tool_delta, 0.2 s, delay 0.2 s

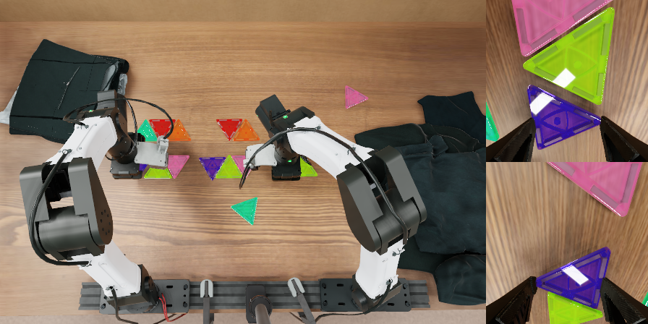R 103 881 285, 1 100 -1, -3 2 100, 62. L -273 880 289, 0 100 -2, 2 -2 -100, 62. Camera 899, 0 95 32, 100 0 0

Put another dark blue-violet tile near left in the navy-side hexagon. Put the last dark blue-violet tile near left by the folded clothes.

R500504501499501501494 L499501502500500500494
